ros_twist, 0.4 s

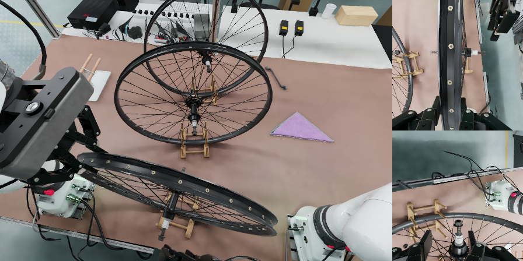R -152 -26 344, 16 54 -83, 7 83 55, 54. L -20 145 514, -2 -22 -97, -99 11 -1, 30. Camera -105 -63 839, 48 8 -87, 16 -99 0

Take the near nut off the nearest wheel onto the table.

right_twist: {linear: {x: 0.012, y: 0.046, z: -0.065}, angular: {x: -0.02, y: -0.03, z: -0.02}}
right_gripper: {position: 0.054}
left_twist: {linear: {x: 0.000, y: 0.000, z: 0.000}, angular: {x: 0.00, y: 0.00, z: 0.00}}
left_gripper: {position: 0.000}
